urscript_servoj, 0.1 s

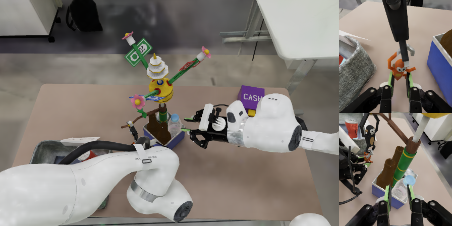R joints 101 -36 -79 -137 -133 191 66, 422 -77 212, 40 76 -50, 91 -27 32, 33. L joints -8 8 -54 -138 70 107 -128, 384 109 72, 73 46 -51, 44 -88 -16, 25. Camera 28 -5 952, 51 -2 -86, -2 -100 0
servoj([1.7707, -0.6262, -1.3778, -2.3853, -2.3199, 3.3354, 1.1452]) # right
rq_move(158) # right
servoj([-0.1457, 0.1312, -0.9462, -2.4105, 1.2302, 1.8607, -2.2351]) # left
rq_move(181) # left

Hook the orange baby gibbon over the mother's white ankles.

rq_move(159) # right
servoj([-0.1524, 0.1467, -0.9411, -2.4140, 1.2573, 1.8601, -2.2977]) # left
rq_move(255) # left
